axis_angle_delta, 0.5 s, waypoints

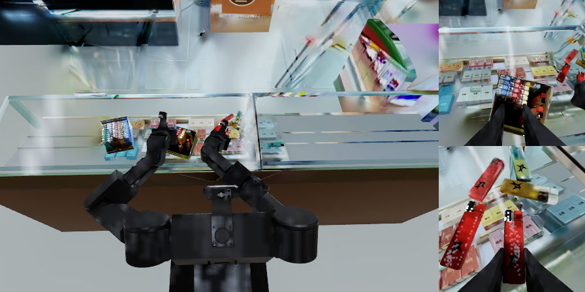R 567 -39 13, 64 -34 -69, -47 -88 0, 23. L 506 205 179, 76 -15 -63, -13 -99 7, 21. Camera -146 20 1181, 49 -2 -87, -3 -100 1

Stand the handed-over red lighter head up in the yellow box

right position: -0.4 0.9 2.7; rotation: 0.45 -0.28 0.85 4.7; gripper: 1.2
left position: 0.0 0.0 0.0; gripper: 2.2
